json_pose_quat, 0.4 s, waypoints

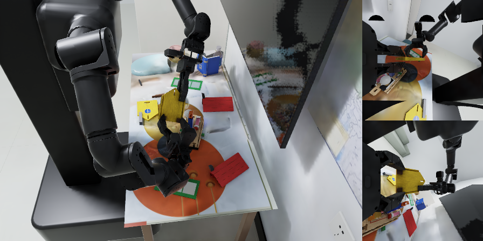R 234 -46 189, -10 100 0, 91 9 -40, 82. L 279 36 222, -22 -73 -65, -34 68 -65, 19. Camera 194 -895 1032, 7 70 -71, 100 -9 0
{"right": {"position": [0.234, -0.046, 0.189], "rotation": [0.610, -0.574, -0.415, -0.356], "gripper": 0.082}, "left": {"position": [0.279, 0.036, 0.222], "rotation": [0.171, 0.116, -0.901, 0.381], "gripper": 0.019}}

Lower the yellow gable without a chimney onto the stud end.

{"right": {"rotation": [0.610, -0.574, -0.415, -0.357], "gripper": 0.040}, "left": {"position": [0.280, 0.034, 0.222], "rotation": [0.167, 0.115, -0.902, 0.381], "gripper": 0.000}}
